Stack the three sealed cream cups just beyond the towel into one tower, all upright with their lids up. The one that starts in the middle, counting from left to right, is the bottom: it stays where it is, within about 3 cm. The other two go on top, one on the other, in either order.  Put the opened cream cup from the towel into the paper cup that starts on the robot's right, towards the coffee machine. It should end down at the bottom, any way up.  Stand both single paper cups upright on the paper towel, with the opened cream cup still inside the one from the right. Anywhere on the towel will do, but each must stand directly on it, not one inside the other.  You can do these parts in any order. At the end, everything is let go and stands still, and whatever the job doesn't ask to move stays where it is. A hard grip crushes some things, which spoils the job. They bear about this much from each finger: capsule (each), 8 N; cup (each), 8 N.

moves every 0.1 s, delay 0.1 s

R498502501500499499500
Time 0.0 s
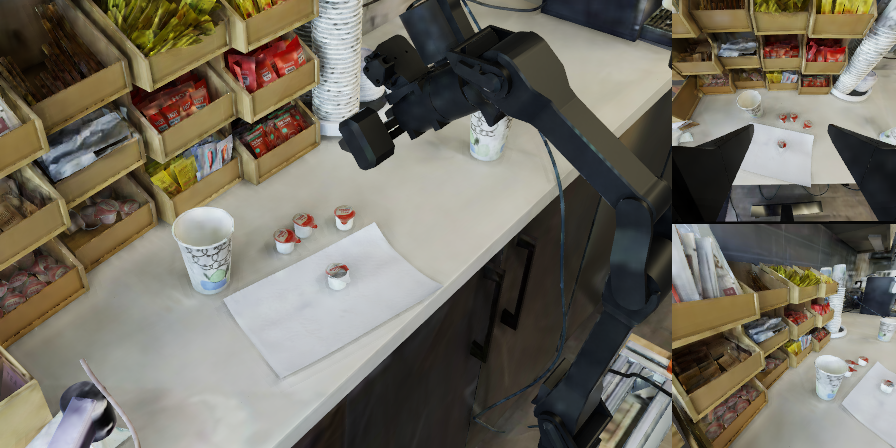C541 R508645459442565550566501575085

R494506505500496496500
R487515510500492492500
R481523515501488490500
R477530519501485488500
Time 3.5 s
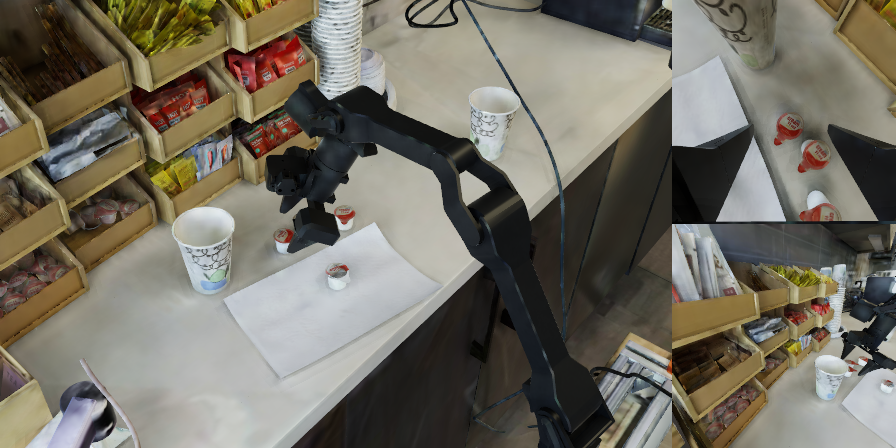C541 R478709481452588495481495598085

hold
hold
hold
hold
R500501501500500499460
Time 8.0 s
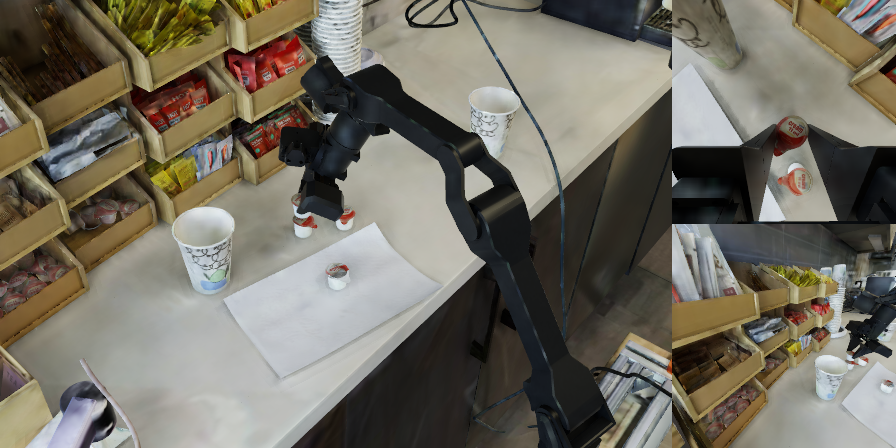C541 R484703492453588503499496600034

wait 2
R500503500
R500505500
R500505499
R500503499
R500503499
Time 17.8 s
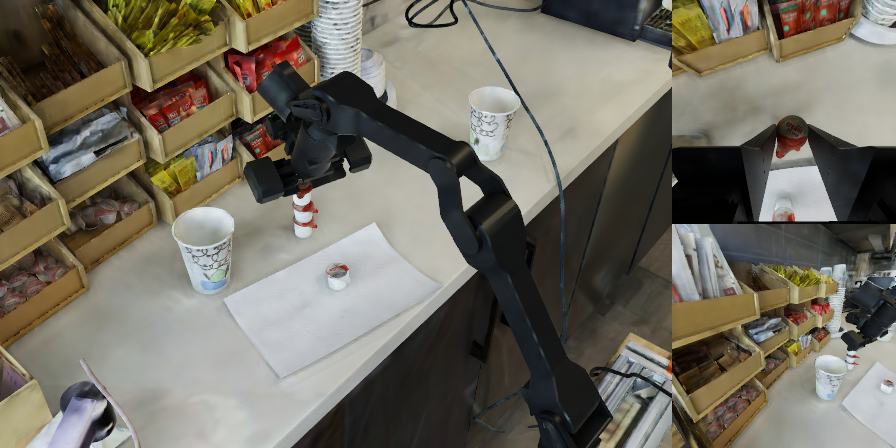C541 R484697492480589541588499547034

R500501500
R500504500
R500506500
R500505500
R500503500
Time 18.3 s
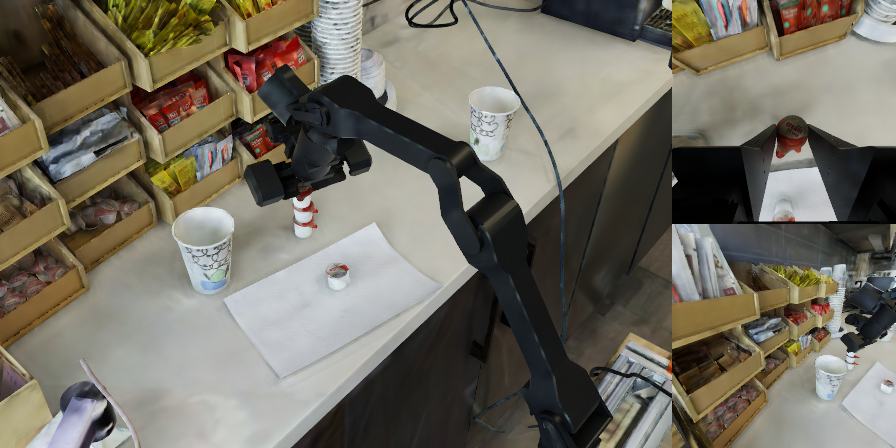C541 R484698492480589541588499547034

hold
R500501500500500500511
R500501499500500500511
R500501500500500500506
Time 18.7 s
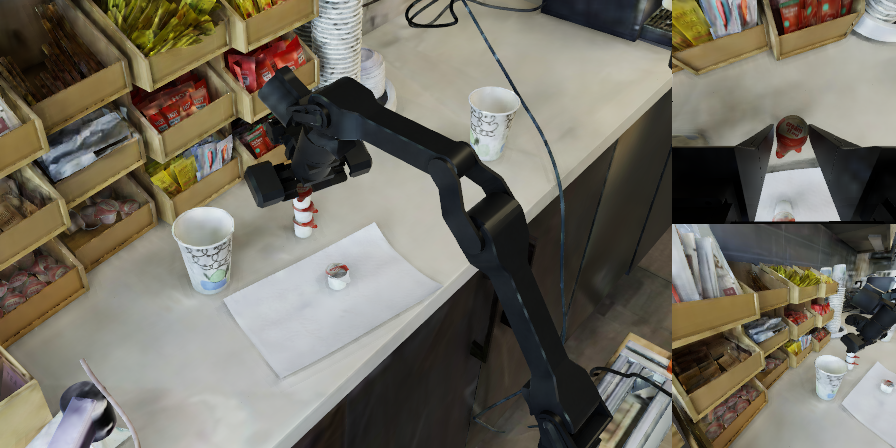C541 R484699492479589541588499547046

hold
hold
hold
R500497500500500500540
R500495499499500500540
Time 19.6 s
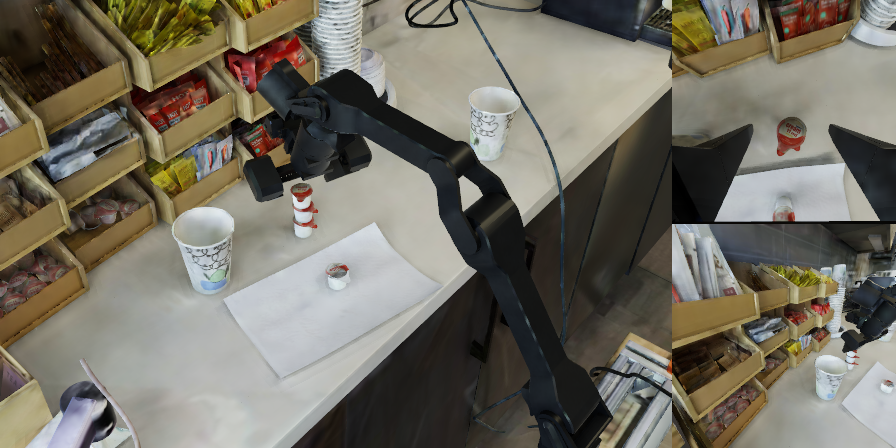C541 R484695493480589541588499547086

R500489500502500502500
R500487500502500502500
R500491500
R500495499
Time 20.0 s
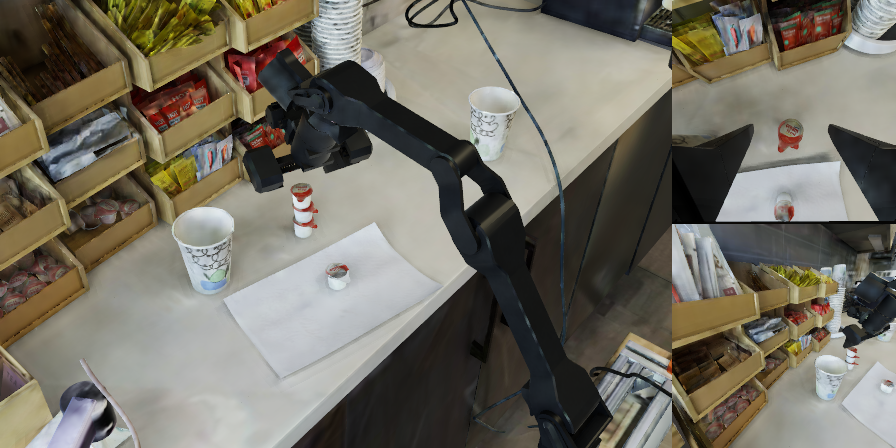C541 R484690493477588543588500547086

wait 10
R501500503
R504501508502501501500
R509501517504503502500
R515503524505505503500
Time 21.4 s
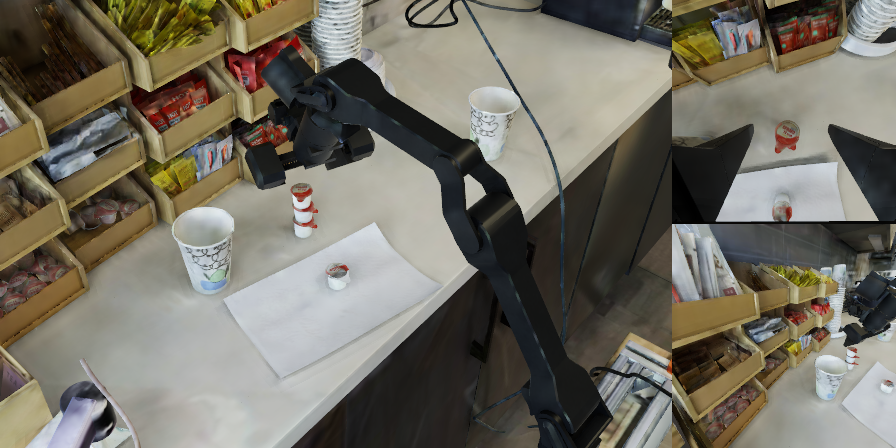C541 R485691496477586545589500546086

R522502531507507503500
R528502535508508503500
R534503538510509504500
R540504539511510504500
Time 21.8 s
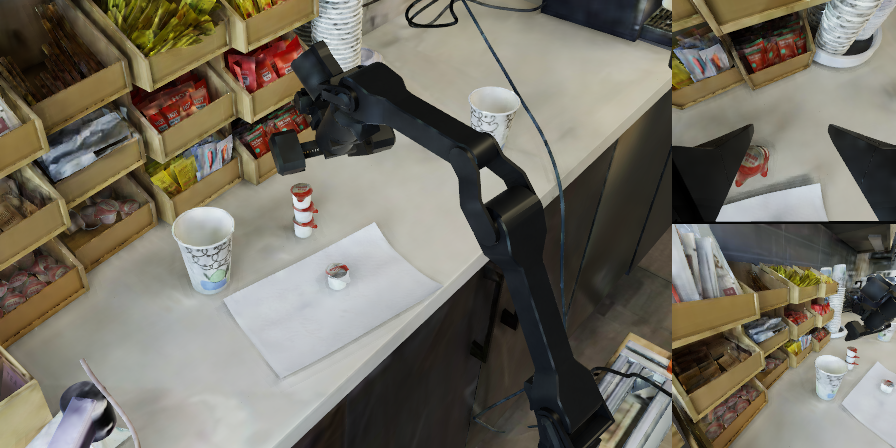C541 R496692509478580556593500536086

R547504538511511503500
R553504536512512502500
R557503531513513502500
R559504526513513502500
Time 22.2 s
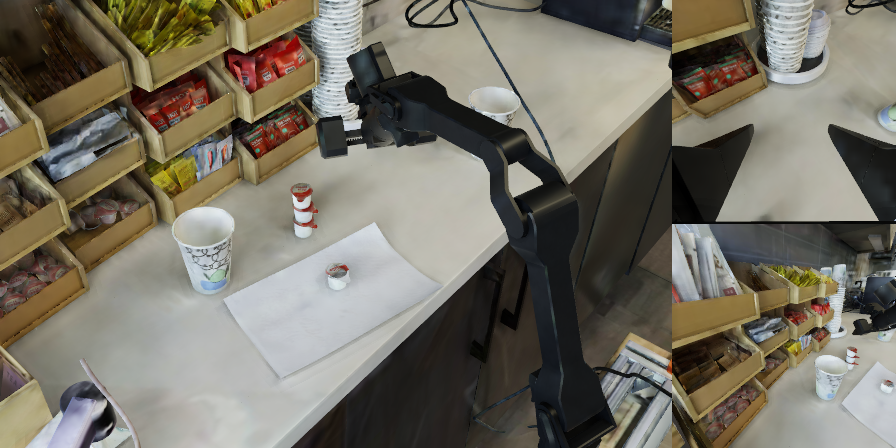C541 R513694522485570570597499522086

R561503520512512501500
R561503515512512501500
R558502509512511500500
R556502504511511500500
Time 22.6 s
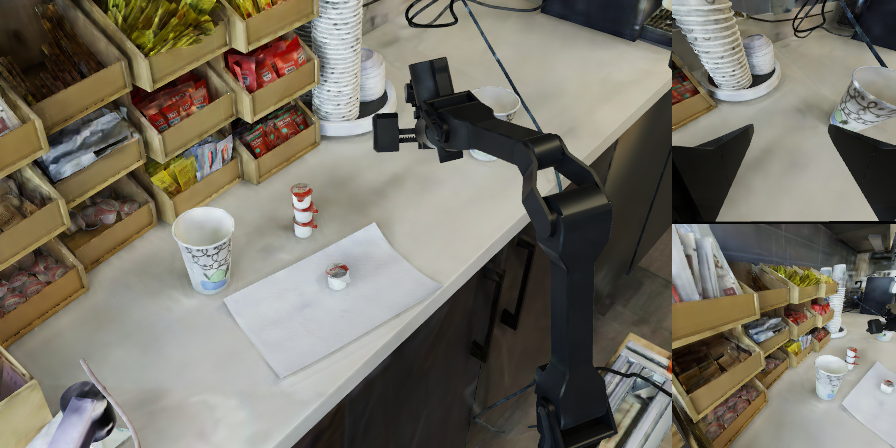C541 R538695530496556583600499505086

R549501499509510499500
R543502496508509499500
R534501495507507499500
R526501496505505499500
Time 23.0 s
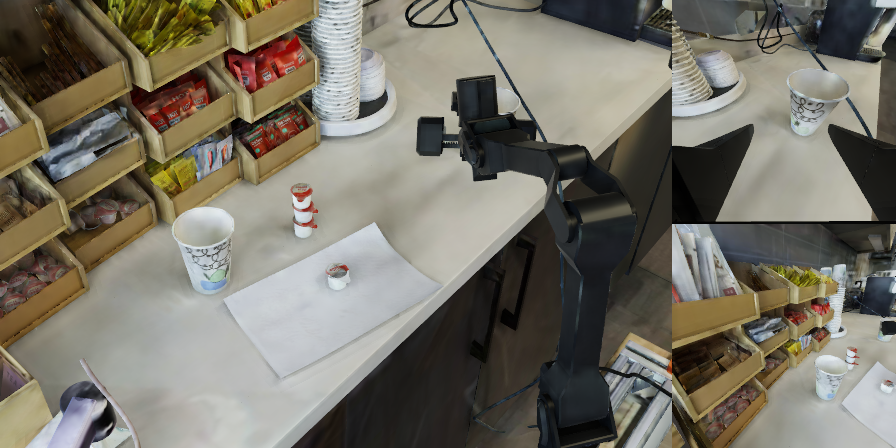C541 R558696529509544589600498491086

R515500498502503500500
R506501499
hold
hold
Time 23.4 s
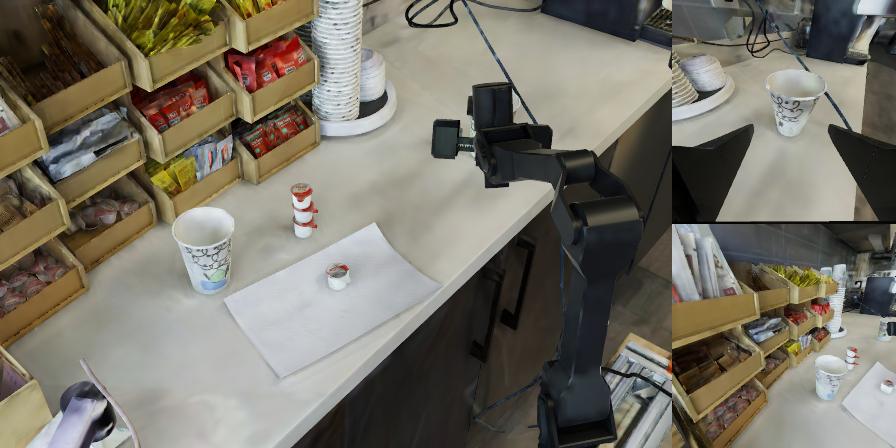C541 R562696529512543590599498488086

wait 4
R502502510
R508510531500501500500
R513515547
R513516541500502499500
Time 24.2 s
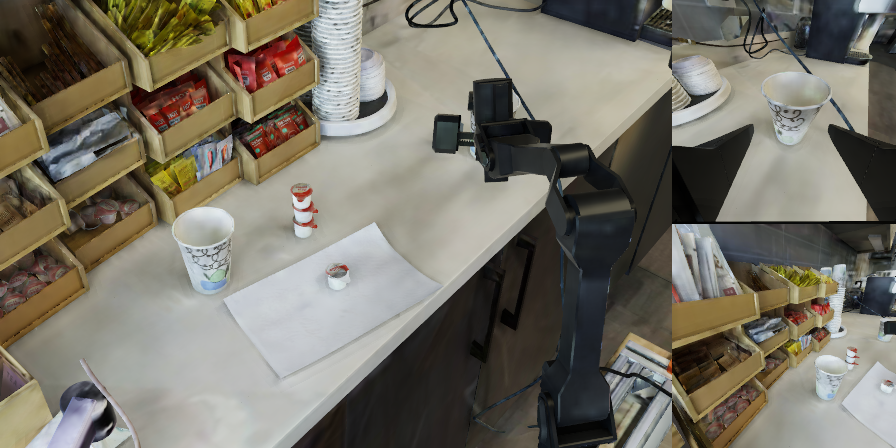C541 R564699539513542590599499487086

R506509520
R502502504
hold
hold
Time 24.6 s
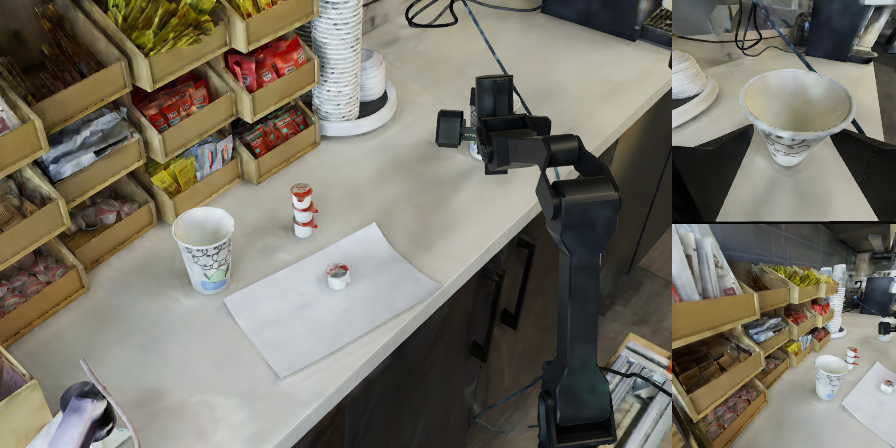C541 R566701544513542590599498486086

hold
R500502500
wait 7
R500502503
R502503506
R501502505
R501501504500500501493
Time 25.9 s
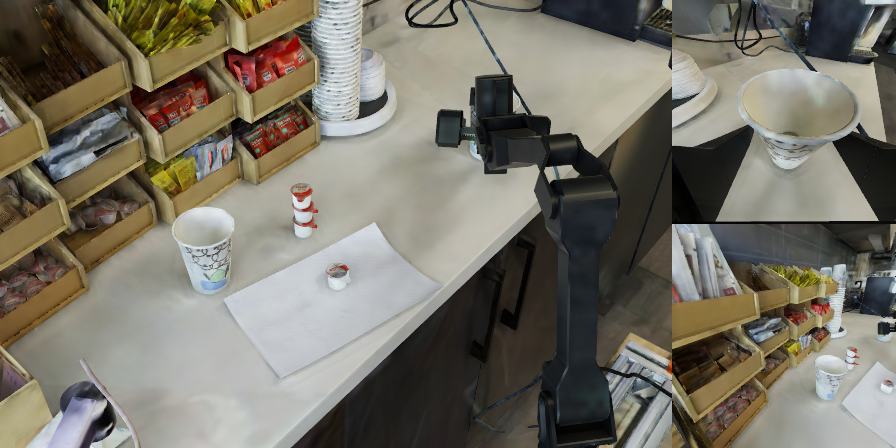C541 R566702546514542590599498486086

R501501504500500500493
R501502504
R502501503
R501501502500500500496
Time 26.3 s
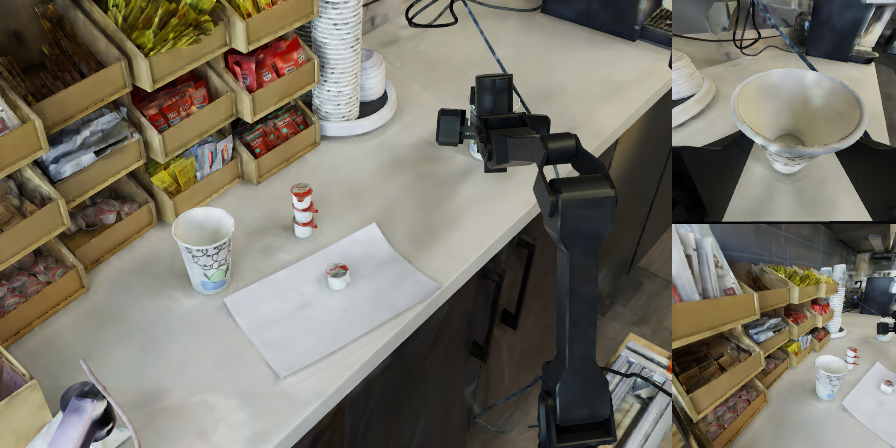C541 R566703547514543589599498486078

hold
hold
hold
hold
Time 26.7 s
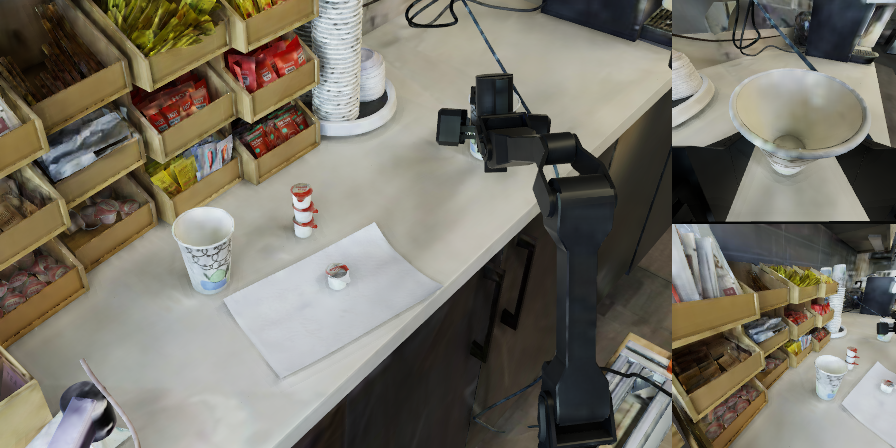C541 R566703547514542590599498486074

hold
R501499500
R500495500
R500492500
R500490500
R500489500
R500490500
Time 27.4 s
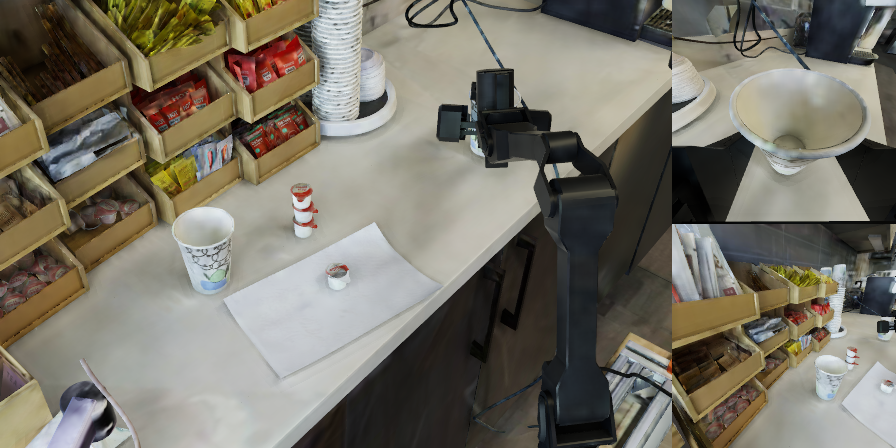C541 R566700547514543589599498486074

R500493500
R500497500
hold
hold
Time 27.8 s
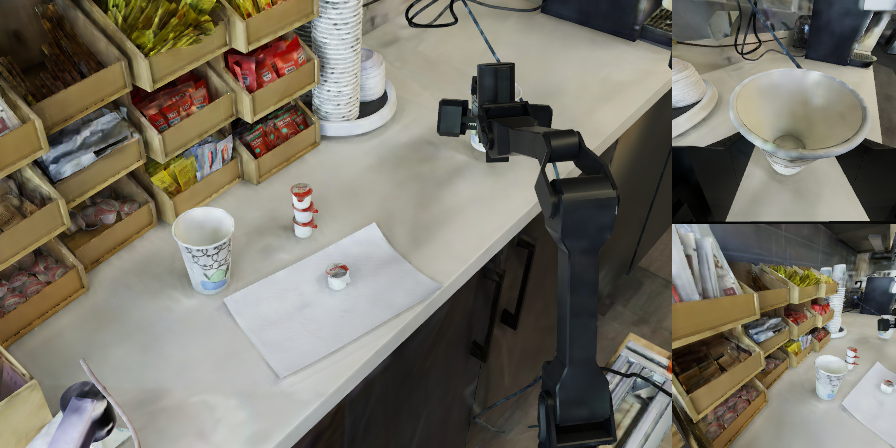C541 R566698547514543589599498486074

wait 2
R496498497500499501500
R485494488500496501500
R470490476500491500500
R457486463500487500500
R449485450500484500500
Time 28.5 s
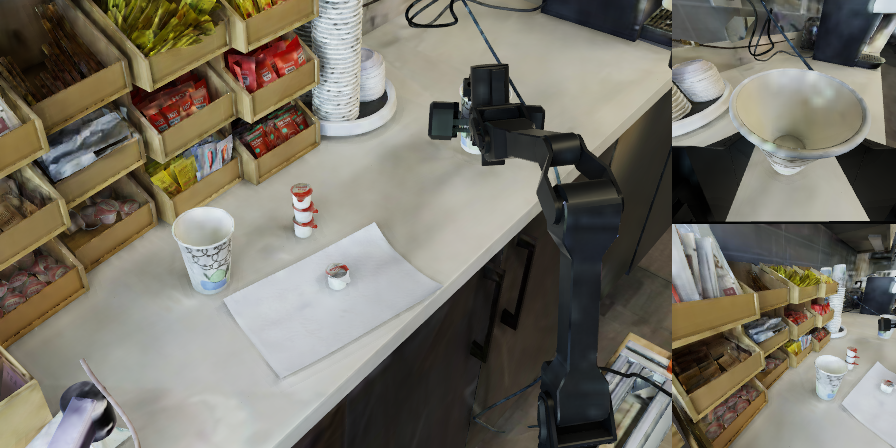C541 R556694539504543590600499496074

R445486438500481500500
R446491428500479500500
R450496421500478500500
R456502418500478500500
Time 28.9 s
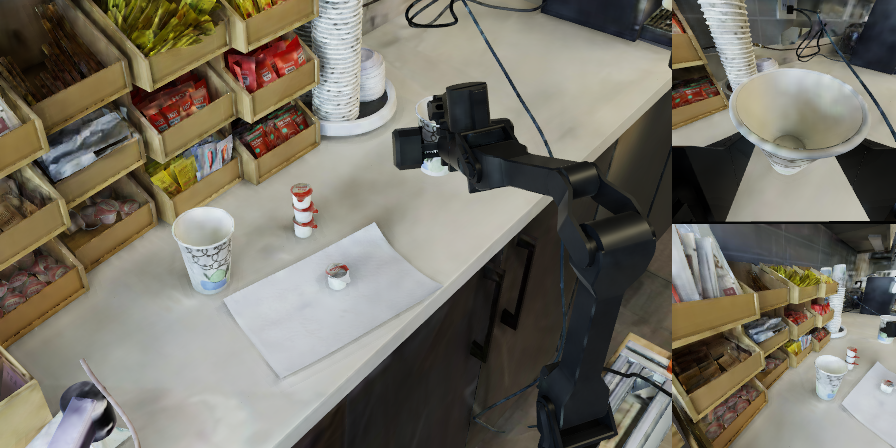C541 R538689515481542589598499521074

R463508418500477500500
R471513421500478500500
R479517427500480500500
R485520437500483500500
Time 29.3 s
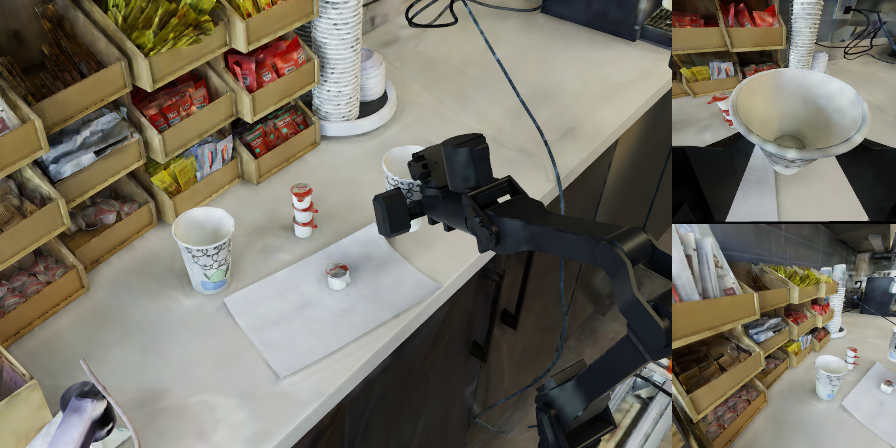C541 R523693479452542577585500553074

R490519449500485500500
R494514463501489500500
R498508479501494500500
R499504492
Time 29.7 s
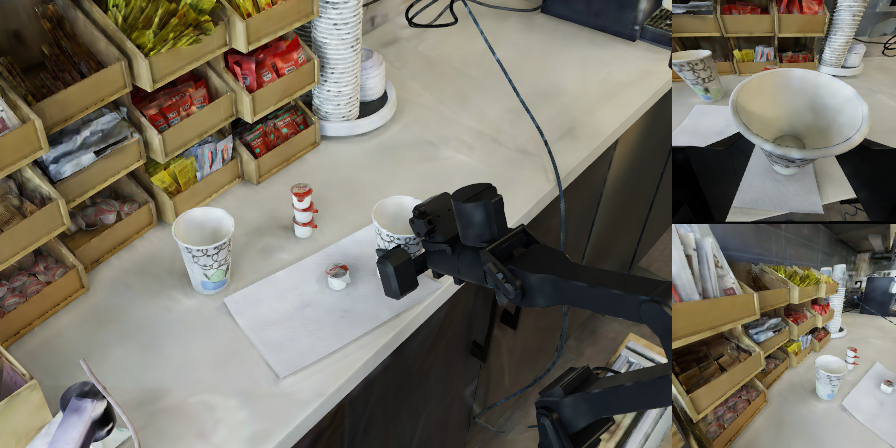C541 R520699463440541568575500566074

hold
hold
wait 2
R500503500
R500506500
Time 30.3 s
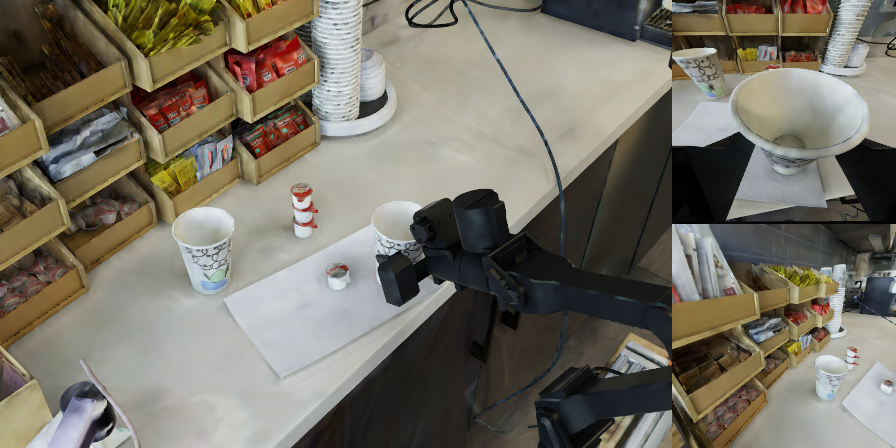C541 R520699462440541568575500566074

R500507500
R500506500
R500506500
R500503500
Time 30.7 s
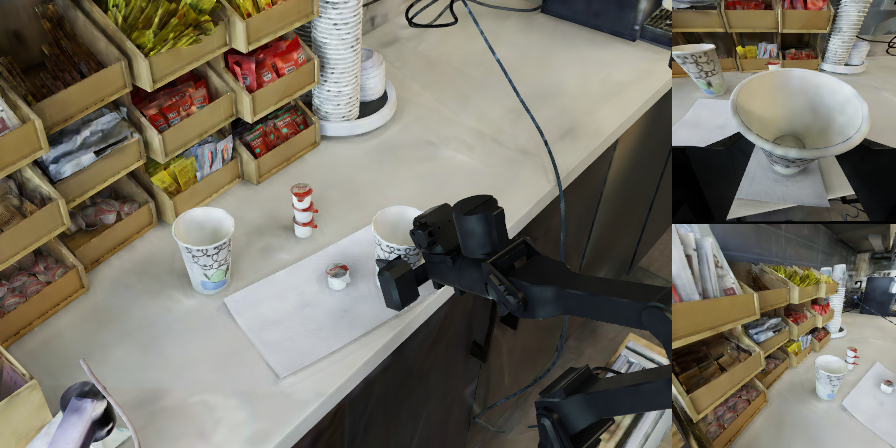C541 R520701462440541569575500566074

R500502500500500500512
R500501500500500500512
R500501500499500499506
hold
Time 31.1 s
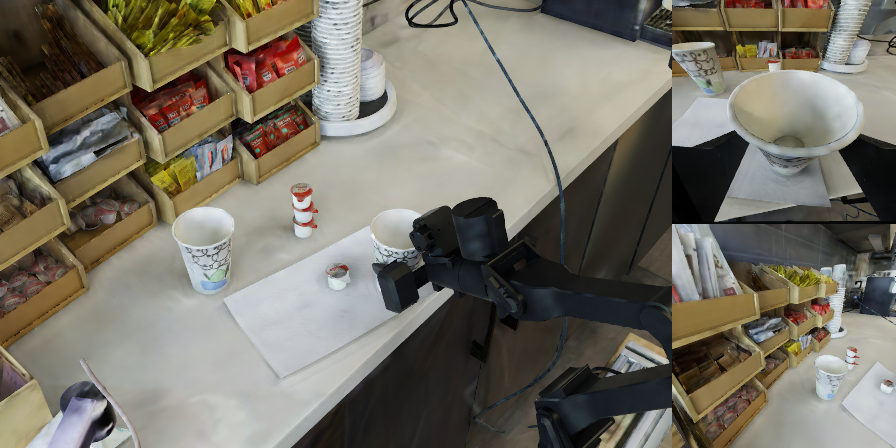C541 R520702462440541568575500566087

hold
hold
hold
R502500498
R503498497
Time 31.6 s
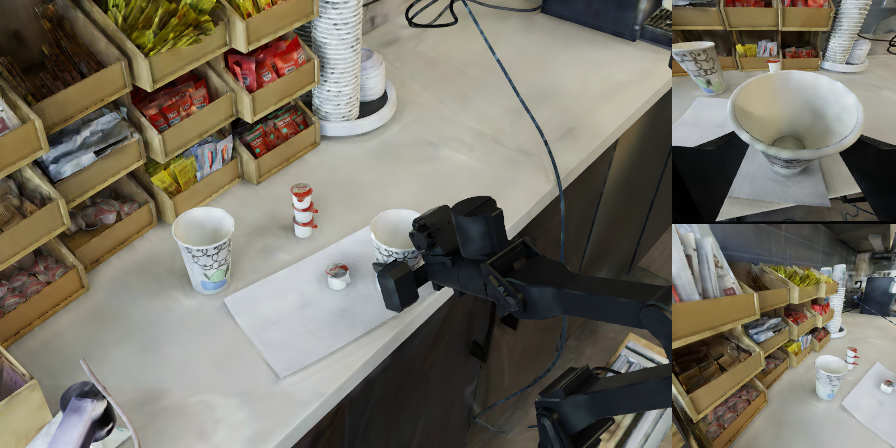C541 R521702462440542568575500566086

R502499498
R502499498
R503498497
R503498496
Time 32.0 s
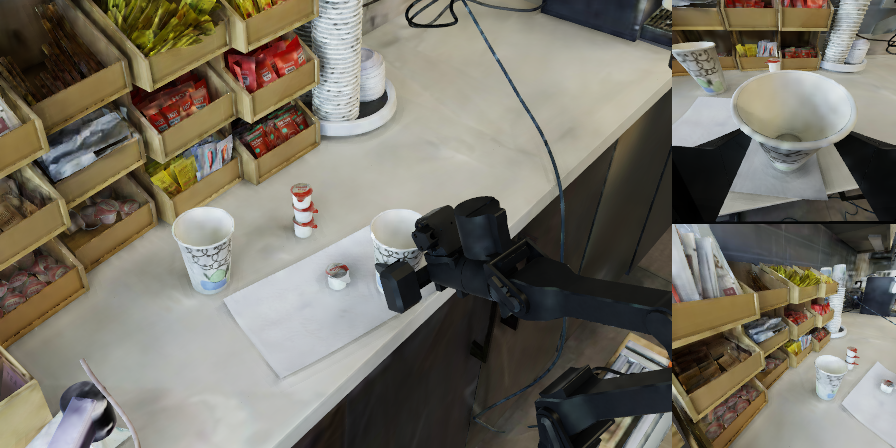C541 R522701461440542568575500566086

R503499497
R502499497
R502499497
R503498497
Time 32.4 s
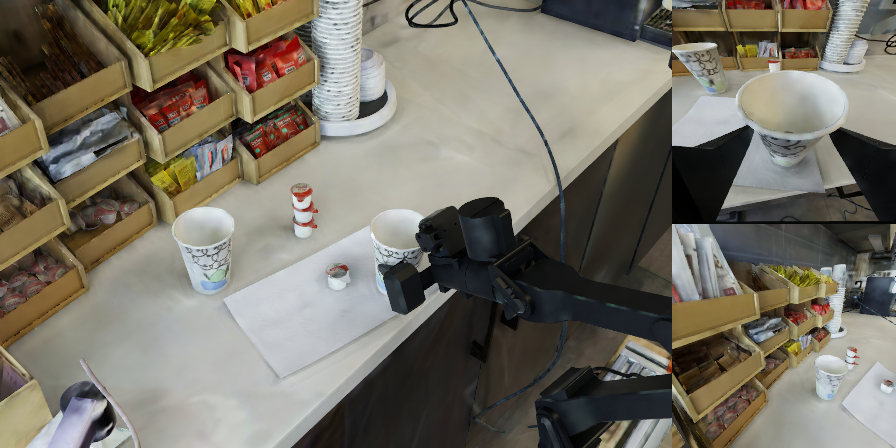C541 R522701460440542568575500566086

R503499497
R501499498
R501499498
R503499498
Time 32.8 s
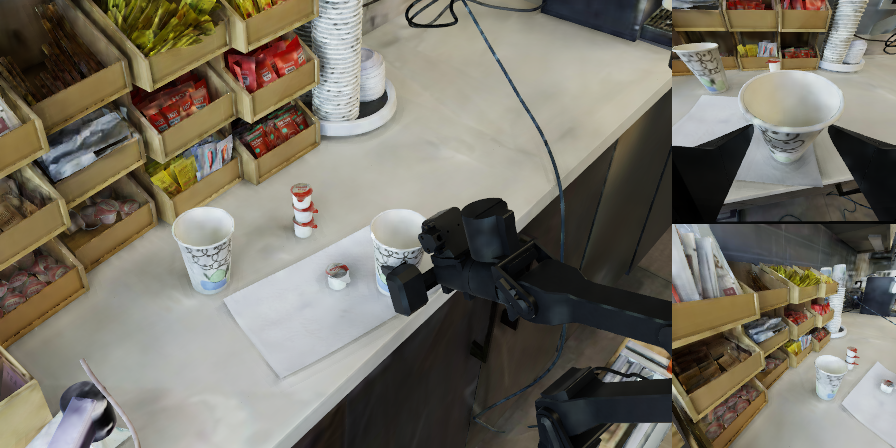C541 R523700459440542568575500566086

R502498497
R502499497
R502499498
hold
